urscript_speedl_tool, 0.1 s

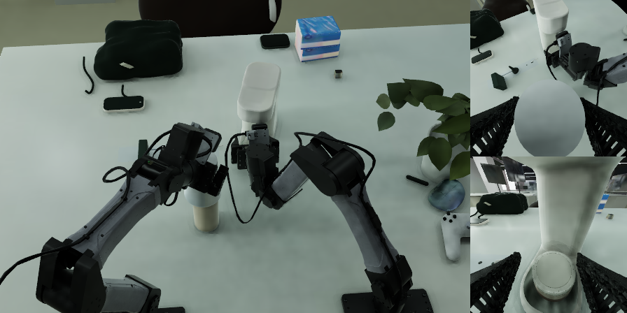R 50 1065 1015, -11 15 98, 99 1 11, 84. L -69 909 776, 28 68 68, 90 7 -44, 94. Camera 1123, 0 75 67, 100 0 0

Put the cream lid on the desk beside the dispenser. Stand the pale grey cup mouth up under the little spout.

speedl(in_tool([0.040, 0.000, -0.012, -0.05, 0.10, 0.10]), a=5) # right
rq_move(27) # right
speedl(in_tool([0.048, -0.011, -0.058, 0.07, 0.19, -0.04]), a=5) # left
rq_move(0) # left
